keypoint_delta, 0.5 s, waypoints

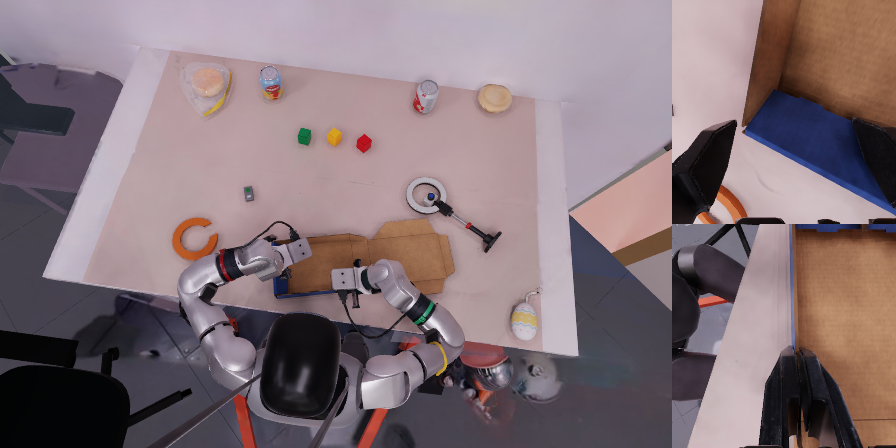R 20 1016 212, -65 76 -6, -11 -1 99, 3. L -130 1013 302, 4 91 41, 38 37 -85, 84. Camera 1057, 1 93 36, 100 -2 0

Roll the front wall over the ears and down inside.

R500500501500500502500500494 L490501492514494533486484512
